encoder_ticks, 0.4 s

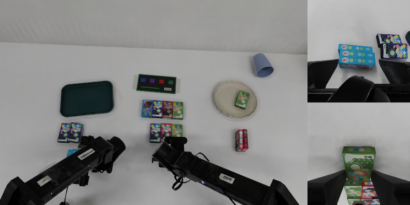R joints 55 94 60 -40 22 52, 245 -64 17, 42 0 -91, 0 100 0, 45. L joints -34 85 50 -73 -43 49, 209 306 57, 17 69 -70, 98 -8 16, 87. Camera 18 18 883, 48 1 -88, 4 -100 1
2678,3116,2729,1593,2300,2638,45,1667,3012,2617,1223,1555,2611,87

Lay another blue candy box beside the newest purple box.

2678,3119,2726,1598,2301,2638,57,1690,3090,2613,1269,1580,2659,88
